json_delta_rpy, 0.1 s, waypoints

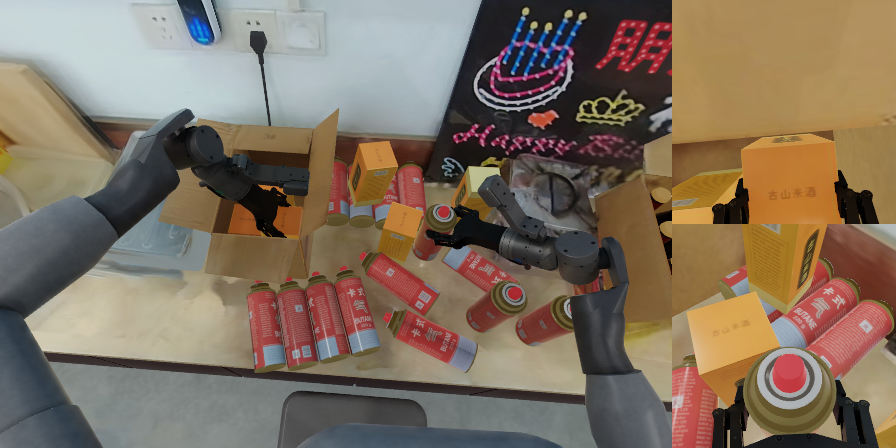R 515 -133 143, 49 70 -51, 82 -58 0, 63. L 489 193 152, 1 -46 -89, -100 1 -2, 62. Camera 129 60 837, 47 3 -88, 7 -100 0

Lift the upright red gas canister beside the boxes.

{"right": {"position": {"x": 0.7, "y": -0.3, "z": 0.0}, "rotation": {"roll": 0.1, "pitch": -0.1, "yaw": -0.4}, "grip": 0.31}, "left": {"position": {"x": -2.8, "y": -1.0, "z": -4.1}, "rotation": {"roll": 0.2, "pitch": 0.5, "yaw": -0.2}, "grip": 1.00}}
